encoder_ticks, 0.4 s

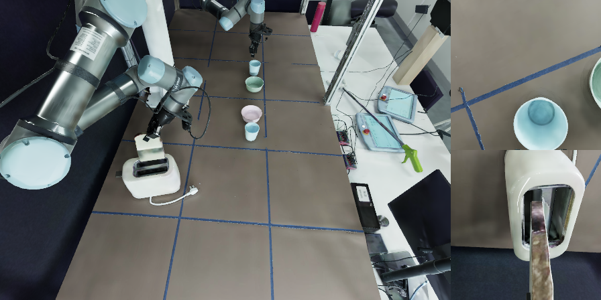R joints 43 -117 153 -141 131 15, 81 -592 306, -62 -29 -73, 24 -96 17, 12. L joints -45 -124 -101 -79 -115 -33, 522 251 156, 4 10 -99, -36 -93 -11, 40. Camera 418 -1135 1015, -3 58 -82, 100 6 1
2542,712,3787,449,3543,2223,12,1537,642,902,1147,741,1668,40

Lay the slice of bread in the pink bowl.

2615,836,3785,274,3506,2135,13,1537,642,902,1147,741,1668,40
